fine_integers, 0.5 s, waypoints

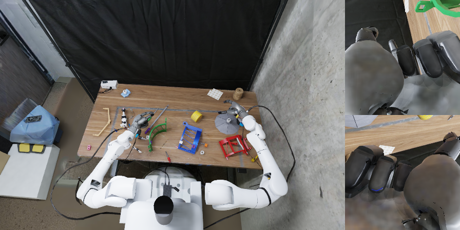R 606 -341 269, 15 52 -84, -89 44 12, 96, tips -85 -111 228, -84 -225 226, -31 -138 134, -12 -143 127, 7 -146 125. L 541 155 261, 33 -94 6, 68 19 -71, 30, tips -52 151 220, -53 192 221, -18 147 127, 0 153 117, 17 159 112. Camera -125 -11 1378, 51 2 -86, 5 -100 1
60554,-34131,26899,-13734,22920,5432,9600,-8544,-11144,22823,-8394,-22527,22624,-3055,-13763,13436,-1221,-14266,12702,656,-14623,12527,54117,15516,26147,3797,16988,-15691,2999,-5186,15120,21968,-5279,19181,22086,-1784,14702,12661,-38,15287,11725,1721,15893,11206

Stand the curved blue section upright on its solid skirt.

60562,-34132,26917,-13727,22911,5424,9600,-8544,-11144,22823,-8394,-22527,22624,-3055,-13763,13436,-1221,-14266,12702,656,-14623,12526,48509,7793,25897,2396,19122,-17930,3117,-5186,15120,21968,-5279,19181,22086,-1784,14702,12661,-37,15287,11726,1721,15893,11206
